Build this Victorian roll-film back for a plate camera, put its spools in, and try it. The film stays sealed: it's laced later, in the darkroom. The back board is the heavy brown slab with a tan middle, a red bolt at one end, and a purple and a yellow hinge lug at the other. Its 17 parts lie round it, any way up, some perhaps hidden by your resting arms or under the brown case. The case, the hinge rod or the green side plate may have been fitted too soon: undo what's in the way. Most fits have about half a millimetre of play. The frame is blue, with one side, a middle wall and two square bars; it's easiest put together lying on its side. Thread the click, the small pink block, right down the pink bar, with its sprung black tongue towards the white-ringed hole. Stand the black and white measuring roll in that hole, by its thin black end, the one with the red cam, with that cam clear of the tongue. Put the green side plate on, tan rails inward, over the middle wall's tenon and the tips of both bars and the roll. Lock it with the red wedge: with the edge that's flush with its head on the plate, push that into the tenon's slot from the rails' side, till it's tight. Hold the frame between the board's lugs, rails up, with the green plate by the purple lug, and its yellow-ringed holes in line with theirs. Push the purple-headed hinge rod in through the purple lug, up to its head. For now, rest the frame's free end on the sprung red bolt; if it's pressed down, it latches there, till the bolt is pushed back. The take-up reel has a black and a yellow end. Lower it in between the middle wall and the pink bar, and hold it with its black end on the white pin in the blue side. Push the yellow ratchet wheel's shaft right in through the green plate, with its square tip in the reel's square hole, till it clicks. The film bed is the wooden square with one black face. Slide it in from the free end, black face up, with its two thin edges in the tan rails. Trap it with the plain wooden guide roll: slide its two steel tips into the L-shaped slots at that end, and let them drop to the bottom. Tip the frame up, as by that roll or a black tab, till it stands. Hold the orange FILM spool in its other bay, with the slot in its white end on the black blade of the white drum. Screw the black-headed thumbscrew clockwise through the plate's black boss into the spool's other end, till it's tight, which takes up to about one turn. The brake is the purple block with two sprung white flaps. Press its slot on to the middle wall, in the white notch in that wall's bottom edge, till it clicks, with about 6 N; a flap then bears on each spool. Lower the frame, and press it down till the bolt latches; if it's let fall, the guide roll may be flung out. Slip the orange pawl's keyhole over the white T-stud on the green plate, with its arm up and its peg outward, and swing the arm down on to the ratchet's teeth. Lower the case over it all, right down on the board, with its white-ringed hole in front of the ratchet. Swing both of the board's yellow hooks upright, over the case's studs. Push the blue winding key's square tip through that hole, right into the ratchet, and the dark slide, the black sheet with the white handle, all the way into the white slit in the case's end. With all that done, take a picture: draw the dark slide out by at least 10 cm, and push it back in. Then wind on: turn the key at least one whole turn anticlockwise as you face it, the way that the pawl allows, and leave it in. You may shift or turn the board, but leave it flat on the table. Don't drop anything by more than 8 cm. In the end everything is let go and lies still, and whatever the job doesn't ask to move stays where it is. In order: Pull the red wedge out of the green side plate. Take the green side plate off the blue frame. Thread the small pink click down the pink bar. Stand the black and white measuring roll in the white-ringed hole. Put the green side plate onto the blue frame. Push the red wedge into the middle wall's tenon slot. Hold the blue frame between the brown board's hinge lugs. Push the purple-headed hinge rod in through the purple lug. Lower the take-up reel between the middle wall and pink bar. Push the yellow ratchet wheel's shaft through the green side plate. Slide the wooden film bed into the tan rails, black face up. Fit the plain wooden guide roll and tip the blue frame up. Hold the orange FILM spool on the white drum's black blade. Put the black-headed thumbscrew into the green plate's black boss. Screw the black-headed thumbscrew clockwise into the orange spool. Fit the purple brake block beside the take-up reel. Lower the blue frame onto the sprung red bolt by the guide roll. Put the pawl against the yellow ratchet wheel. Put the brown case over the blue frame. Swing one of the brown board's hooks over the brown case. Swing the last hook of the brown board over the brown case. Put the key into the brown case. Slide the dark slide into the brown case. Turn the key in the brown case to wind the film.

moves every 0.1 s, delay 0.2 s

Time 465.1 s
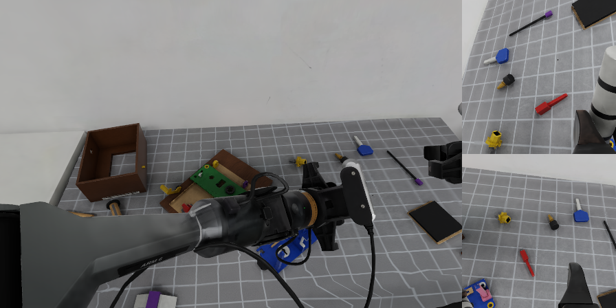C549 R579575317497563577599492510036 L547604316570557543515548413018

L506488535496500481490
L503489536495502479490
L503491527496502483490
L499493524493504483490
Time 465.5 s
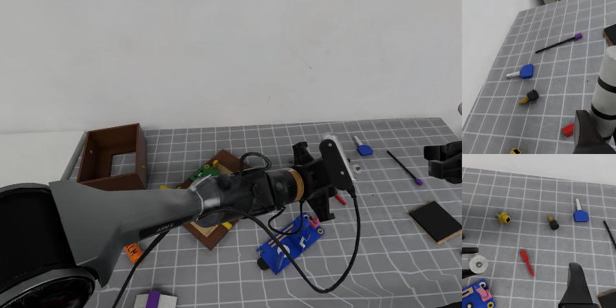C549 R579575317497563577599492510036 L548601329578544545527542413018

L496494525491506482490
L491497523488509481490
L486500521486510482490
L482503514483511484490
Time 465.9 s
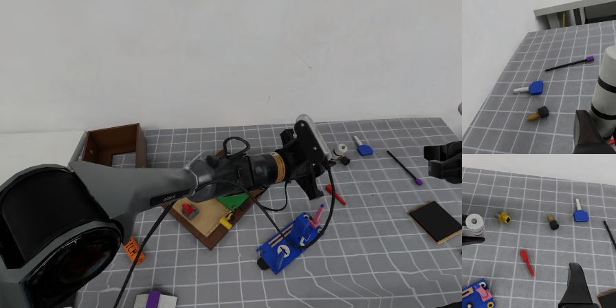C549 R579575317497563577599492510036 L546600338586532540531530410018

L480505508482512485490
L482512499482515488490
L484517493483517491490
L496525483489518496490
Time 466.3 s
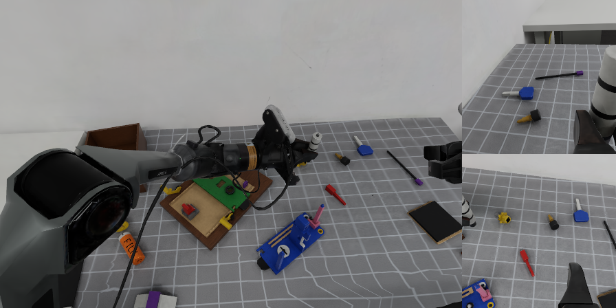C549 R579575317497563577599492510036 L539602344594523526525509404018

L506529476494518500490
L512530474498517501490
L515531471500517502490
L515530470501516502490
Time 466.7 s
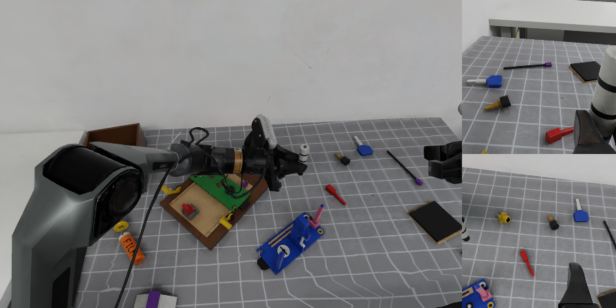C549 R579575317497563577599492510036 L536611341597522507508497400018

L514528471502515501490
L511521476502512500490
L509518482501510500490
L507515486501508500490
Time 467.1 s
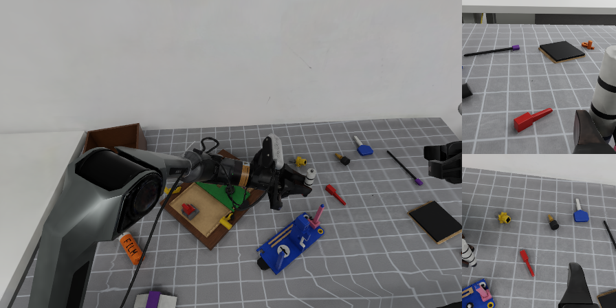C549 R579575317497563577599492510036 L540621333596525493493499400018

L507514488500506499490
L506512488500505499490
L505508490499504499490
L505506493499503498490
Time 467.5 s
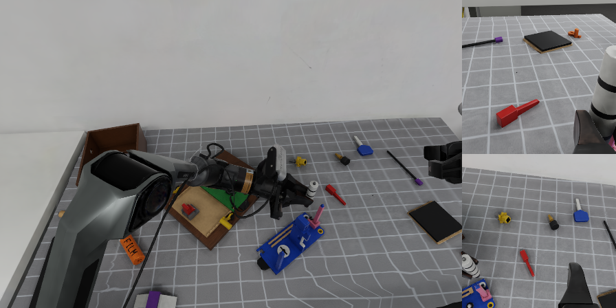C549 R579575317497563577599492510036 L541627329595527487486500401018

L504506494499503498490
L504508495499503498490
L504508495
L504506496
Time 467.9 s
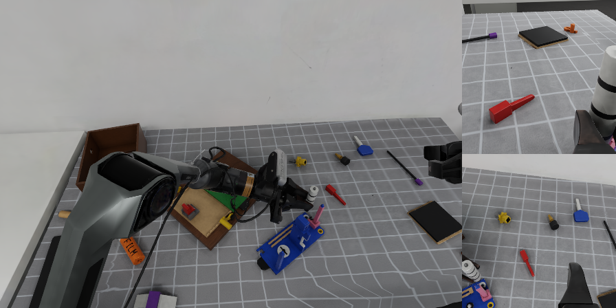C549 R579575317497563577599492510036 L541629328595527485484500401018

L504503496
L504500496
L503499495
L503499495
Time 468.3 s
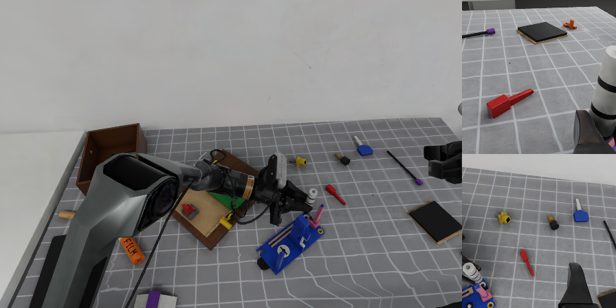C549 R579575317497563577599492510036 L541632328595527484484500401018

L503500496
L502500498
hold
hold
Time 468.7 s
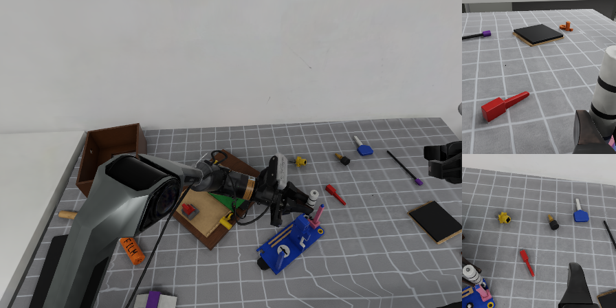C549 R579575317497563577599492510036 L542632327595526483482500402018

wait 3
L501503500500499501490
L501506500
L500509500
L499511500
L499508501
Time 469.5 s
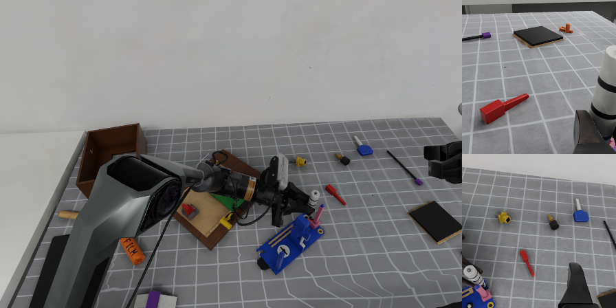C549 R579575317497563577599492510036 L542632327595525483482500402018

L499505501
L500503501
L500503501
L500503501
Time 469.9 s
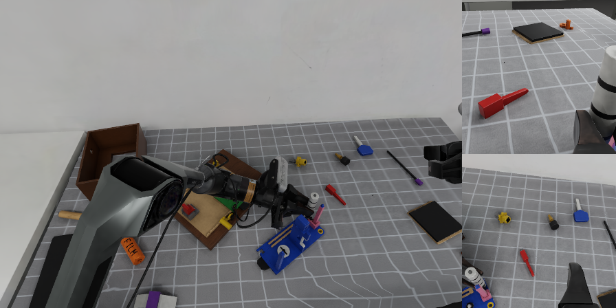C549 R579575317497563577599492510036 L542634327595525483482499402018

L499503501
L499502501
L500502501
L500502500
L499502500500500502490
L499502500
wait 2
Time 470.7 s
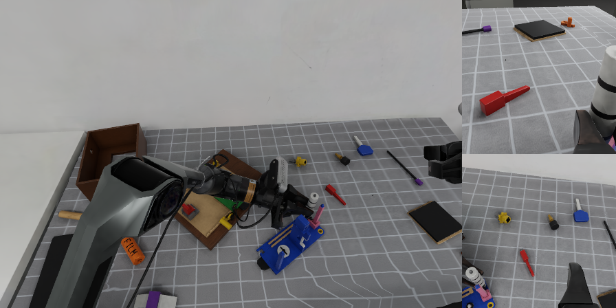C549 R579575317497563577599492510036 L542634327595526484483500401018

hold
hold
hold
hold
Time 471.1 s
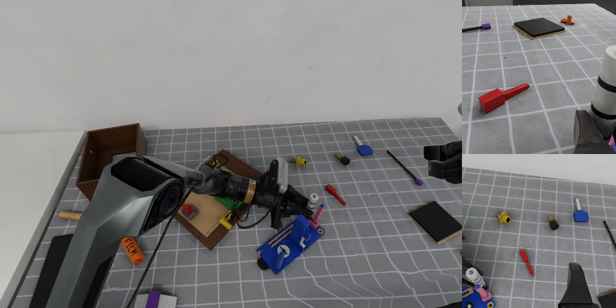C549 R579575317497563577599492510036 L542635327595527483483500402018

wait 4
L500500500
L500502501
L499504501
L499504502
L499506501
L499507501
L499507501
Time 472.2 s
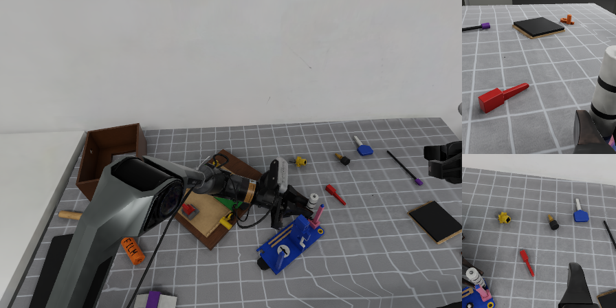C549 R579575317497563577599492510036 L542635327595527483483499402018

L499507501
L499506501
L499506501
L499507500
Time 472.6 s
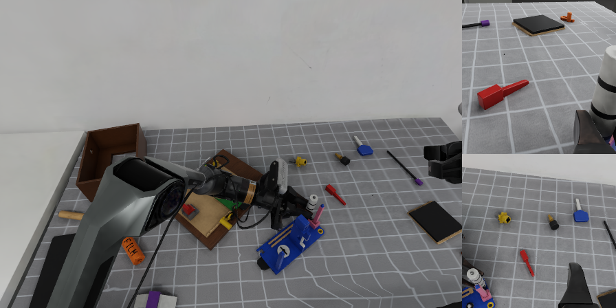C549 R579575317497563577599492510036 L542636327595527483482499402018

L499508500
L499507501
L499506501
L499506500
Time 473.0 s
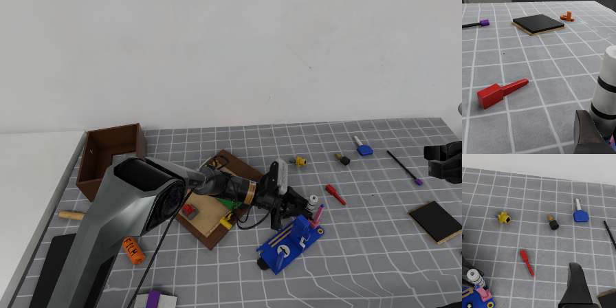C549 R579575317497563577599492510036 L542636327595527483482500402018

L499506501
L499506500
L499506500
L499506500
L499506501
L500500500500500500490
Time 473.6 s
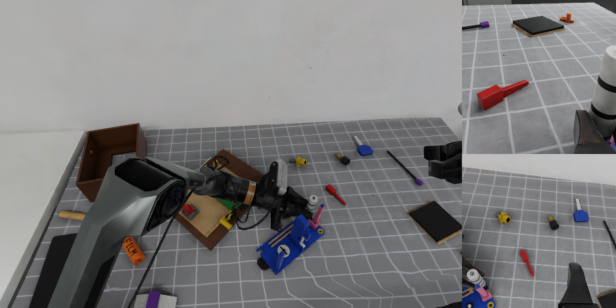C549 R579575317497563577599492510036 L542636327595526483482500402018

hold
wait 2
L500501500500500500520
L500501500500500500520
L500500500500500500515
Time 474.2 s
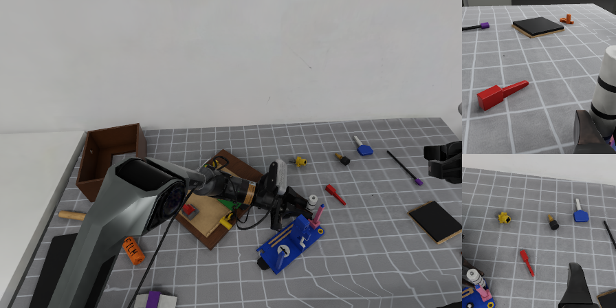C549 R579575317497563577599492510036 L542636327595526483482500402020

L500495500
L501494500
L501494500
L501494500
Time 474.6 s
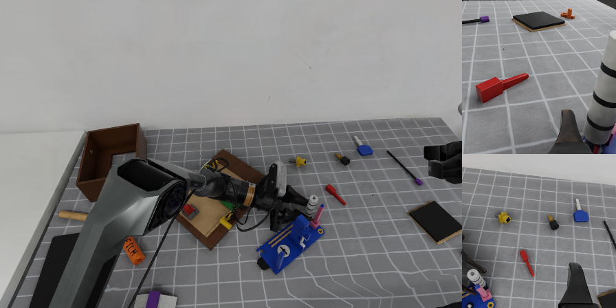C549 R579575317497563577599492510036 L542638327595527483482499402036

L501494500
L501495500
L501496500
L500497499
L500497500
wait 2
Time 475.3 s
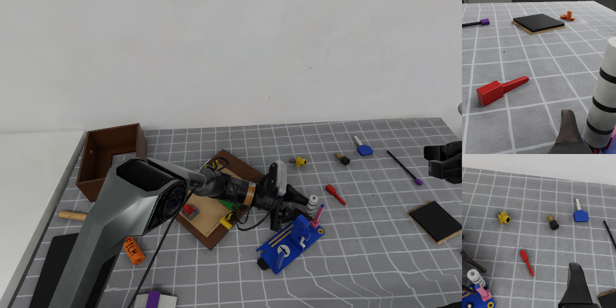C549 R579575317497563577599492510036 L542637327595526483482500402036

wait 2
L493498502
L487496504
L481494510500497501540
L476495517499494503540
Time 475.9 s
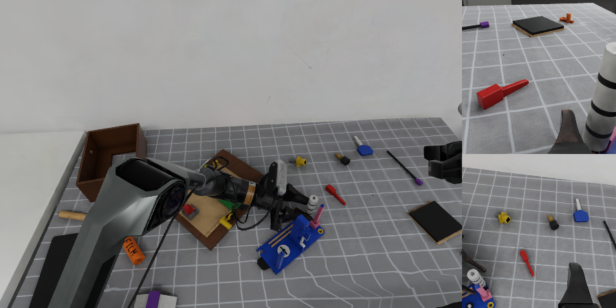C549 R579575317497563577599492510036 L542636327595526483482500402036

L483498528499488506529
L492501537498482509510
L497505529498486508500
L497504533497483507500
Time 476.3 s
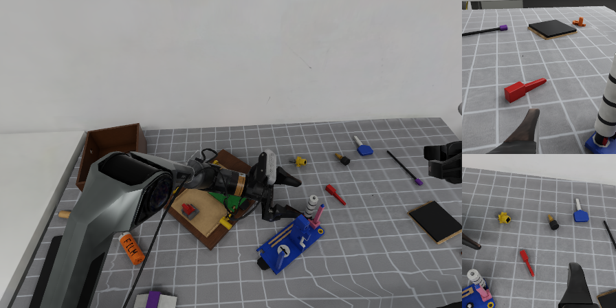C549 R579575317497563577599492510036 L536633334596527490489501401080

L497501538497481507500
L497500531498484505500
L496498534498483505500
L494497538497481505500
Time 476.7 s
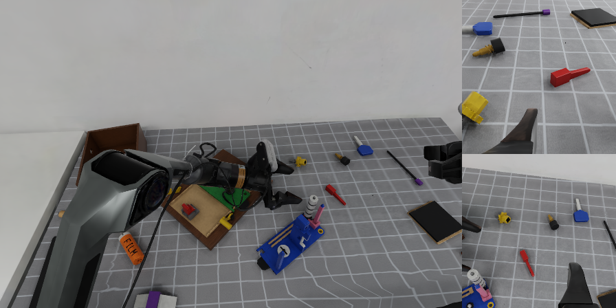C549 R579575317497563577599492510036 L535633344594534506507498400081

L491495544496477505500
L488493545495475505500
L485492544495474504500
L484491542494475503500
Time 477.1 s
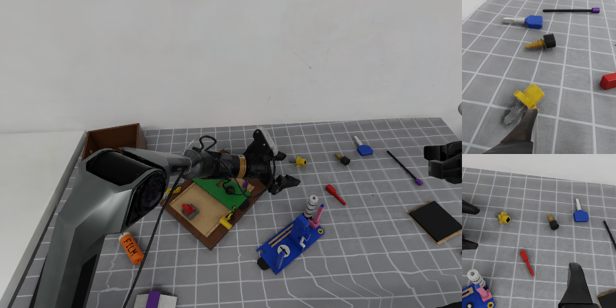C549 R579575317497563577599492510036 L533631357589539524528497404081

L482491539494475503500
L481490536493475502500
L479490534493475501500
L478490531493475500500
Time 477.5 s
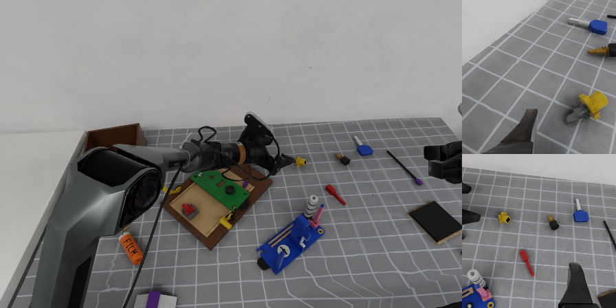C549 R579575317497563577599492510036 L527628370578544545553493415081

L476490528493476500500
L476490525492476500500
L476493521491476499500
L477496517491476499500
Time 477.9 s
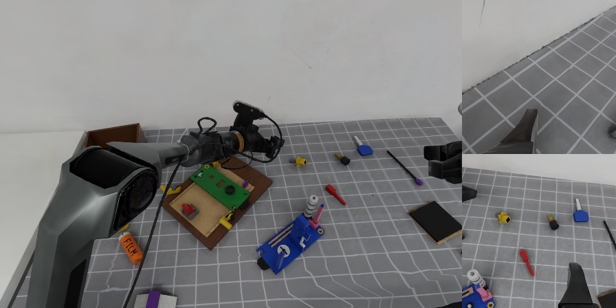C549 R579575317497563577599492510036 L520624380564547561573488433081

L479501511490477499500
L480504506489477499500
L481506502488478500500
L482507498488478500500
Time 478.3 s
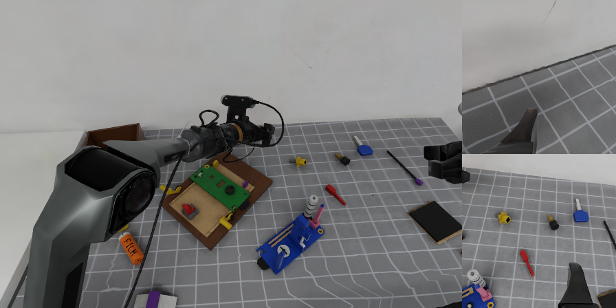C549 R579575317497563577599492510036 L512623386547553571588480456081

L482508495488478500500
L481508493489478500500
L481509490489479500500
L481509487488479500500
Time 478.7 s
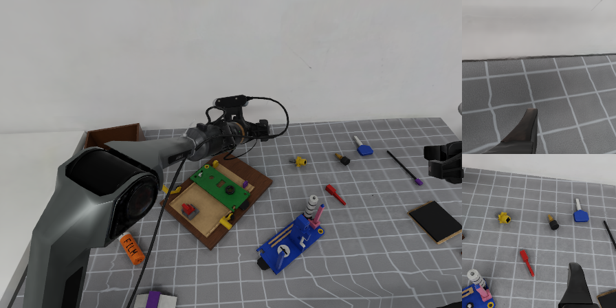C549 R579575317497563577599492510036 L506625385531562572595475482081

L482509483486478499500
L483509481486478500500
L484509477485479500500
L485510474485479500500
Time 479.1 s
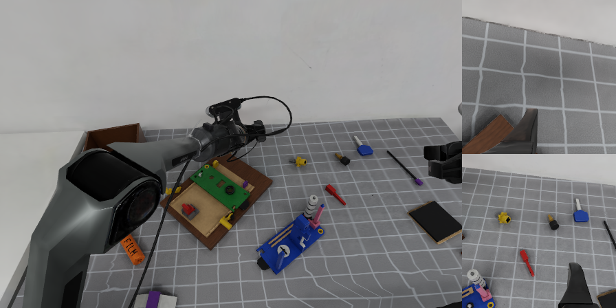C549 R579575317497563577599492510036 L501628381515571569596473507081

L486510471485480500500
L486509468485480501500
L487508465484480501500
L488507462484480502500
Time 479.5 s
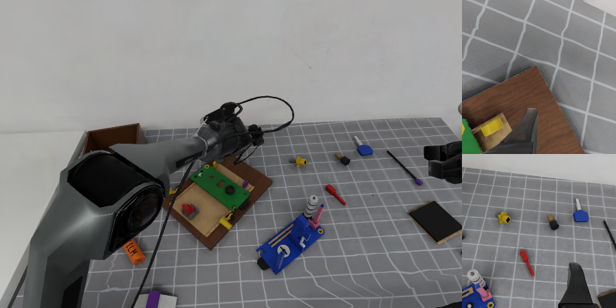C549 R579575317497563577599492510036 L496631372501581559591474533081

L489506459483480502500
L490506457483481503500
L493504469488487503500
L493502471489489503500
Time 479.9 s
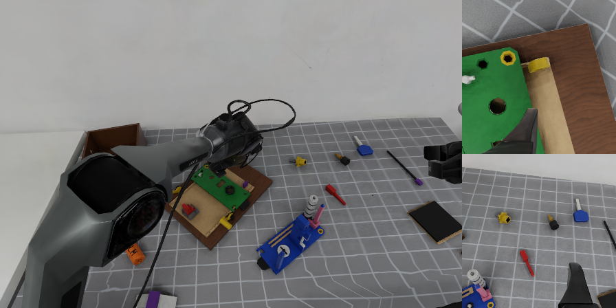C549 R579575317497563577599492510036 L494632361491590544581482555081

L494501473490490503500
L495500473490490503500
L495500475491491503500
L495500478492493503500
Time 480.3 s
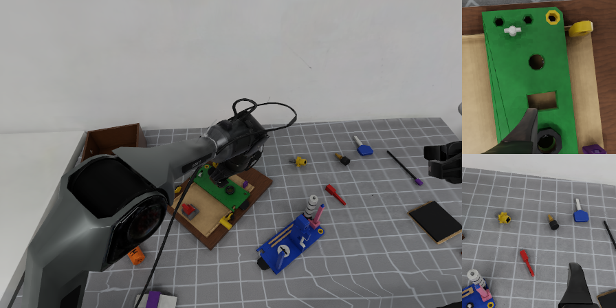C549 R579575317497563577599492510036 L493633352485594532574489567081

L495500482493495503500
L496500484494496503500
L496499485495496503500
L496499485495496503500
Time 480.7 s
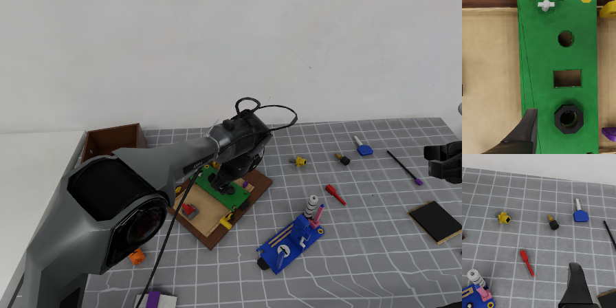C549 R579575317497563577599492510036 L492633346482596524569495572081

L496499485495496503500
L496500487495496503500
L496500490497498503500
L496500493498499503500
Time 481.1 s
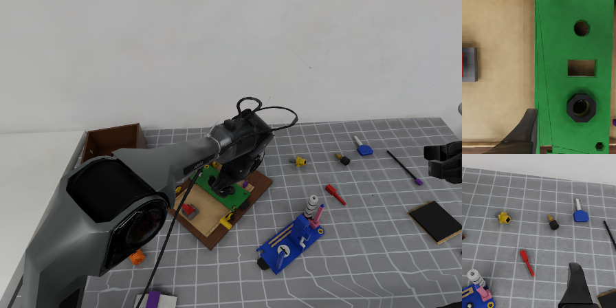C549 R579575317497563577599492510036 L492632343481596519566498575081

L497500494498499503500
L496501494498499503500
L496501494498499503500
L497501496
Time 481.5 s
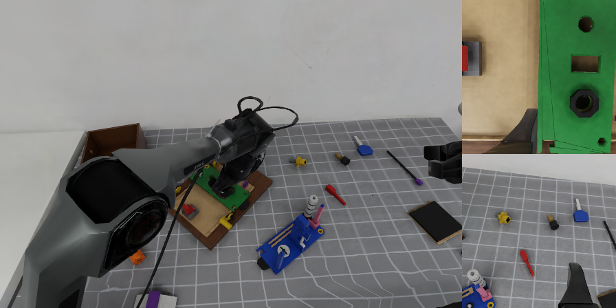C549 R579575317497563577599492510036 L492632342481596518565499576081

L497501498
L498501499
hold
hold
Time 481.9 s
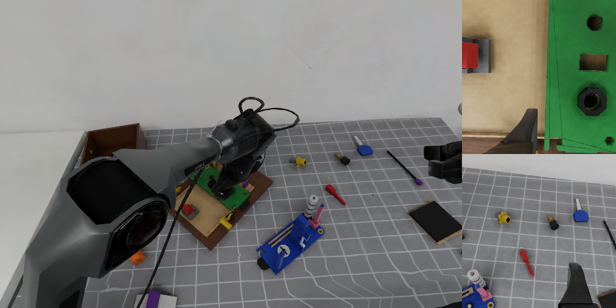C549 R579575317497563577599492510036 L492632341479596517565501576081

hold
L498503501
L497506502
L497508502
L496511502
L496513503
L496513503
L497513503
L496513504
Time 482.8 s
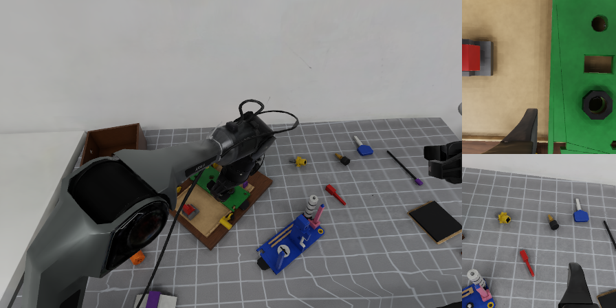C549 R579575317497563577599492510036 L491633341478596517565502576081

L496513504
L495513504
L495514504
L495513504
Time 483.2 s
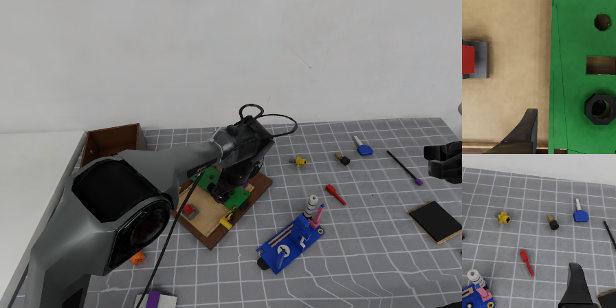C549 R579575317497563577599492510036 L491636341478596517565502576081

L495513504
L496513504
L496513504
L496512503
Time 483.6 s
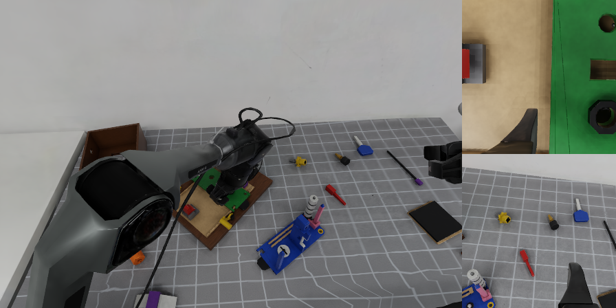C549 R579575317497563577599492510036 L490638341478596517565502576081

L496510503
L496509503
L496508503
L496508503
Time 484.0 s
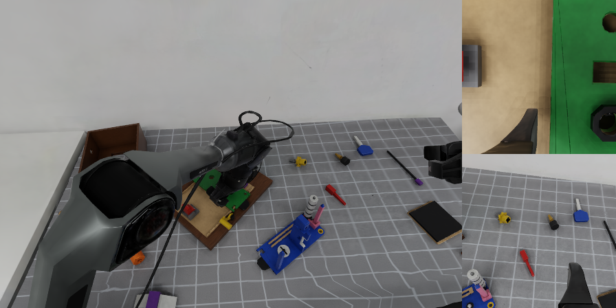C549 R579575317497563578599492510036 L490640342478596517565502576081

L496508502
L497509502
L497509502
L497508502
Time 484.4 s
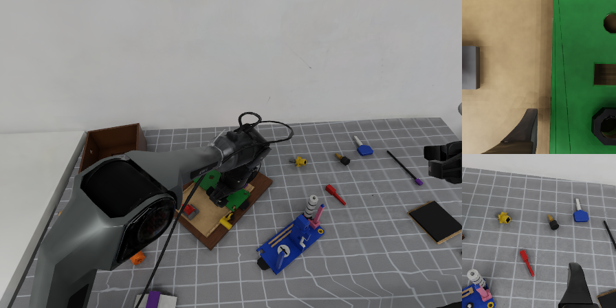C549 R579575317497563578599492510036 L490641342478596517565502576081

L497507502
L497507502
L497506501
L497505501
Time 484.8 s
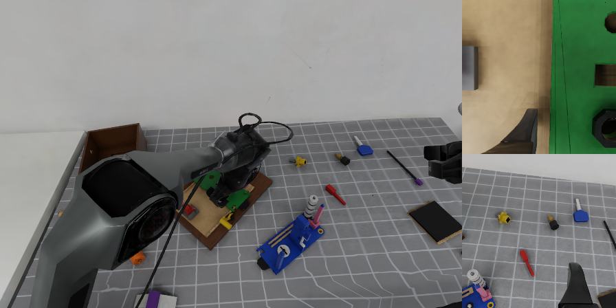C549 R579575317497563578599492510036 L490642342478596517565502576081

L498503500
L500500500
L500500500
hold
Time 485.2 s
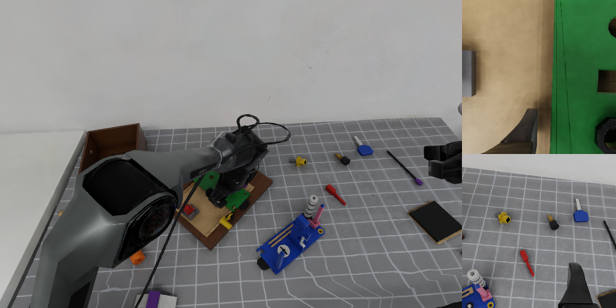C549 R579575317497563578599492510036 L489643343478596517565501576081

hold
L500499500
L500498500
L500498500
L500498500
L500498500
L500498500
L500498500
L500498500
L500498500
L500498500
hold
L500498500
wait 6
L501499500500499500460
L501499500500500500460
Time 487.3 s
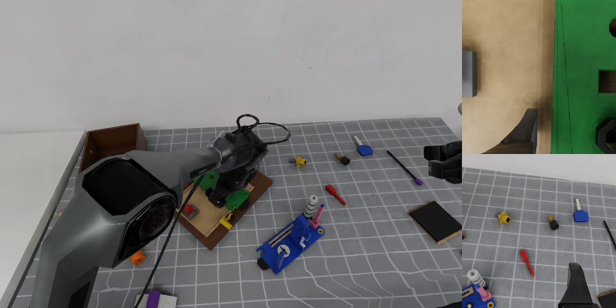C549 R579575317497563578599492510036 L489643343478596517565502576081

L501499500500500500460
L501499501500500500460
L501500501500500500460
hold
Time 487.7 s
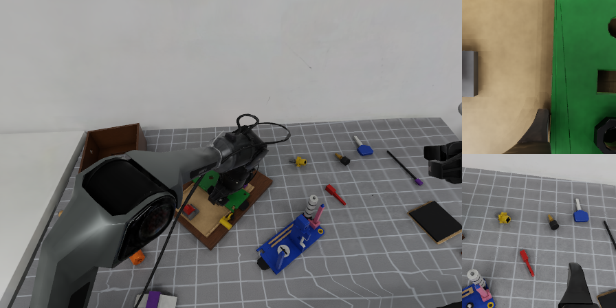C549 R579575317497563578599492510036 L489643342478596516565502576067

hold
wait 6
L500489500
L500478500
L505474494500507500490
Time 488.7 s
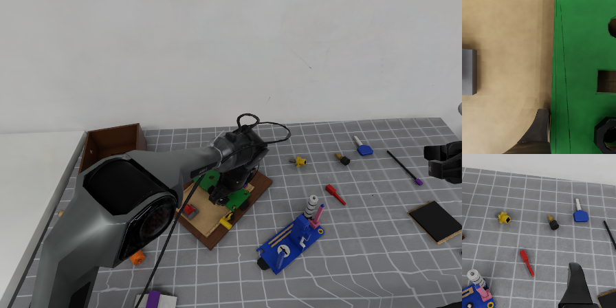C549 R579575317497563578599492510036 L489643343478596516565502576067

L511472489501514499490
L515476486501520499490
L518482482501523499490
L519486481501524499490
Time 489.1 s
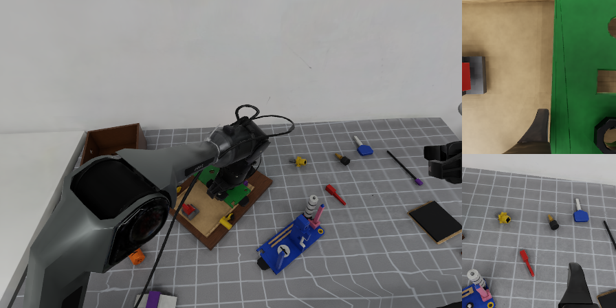C549 R579575317497563578599492510036 L489637342478596517568502573067

L519486483501524499490
L519485483501524498490
L519485483501524498490
L519485483501524498490
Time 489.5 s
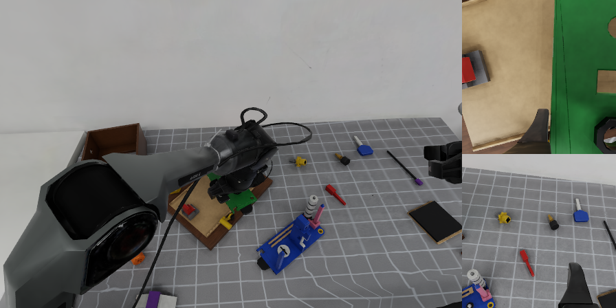C549 R579575317497563578599492510036 L494631336483596522586504550067

L520486483501525498490
L520486483501525498490
L520486483501524498490
L520485482502524498490
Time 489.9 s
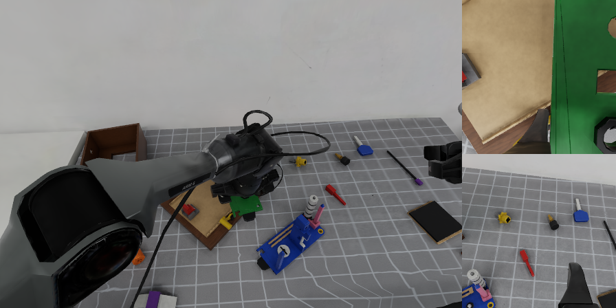C549 R579575317497563578599492510036 L499627331489596525596504526067

L520485482502524498490
L520485482501524498490
L519485482501524498490
L519485482501525497490
